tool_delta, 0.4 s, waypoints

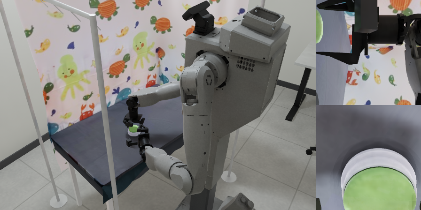R -157 1252 1566, 2 100 -2, -97 3 25, 90. L -101 1159 1405, -22 0 98, 0 -100 0, 90. Base. Camera 1309, 0 56 83, 100 0 0

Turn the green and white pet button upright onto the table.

R474501431498500500501 L501500500501500500501 B500500500
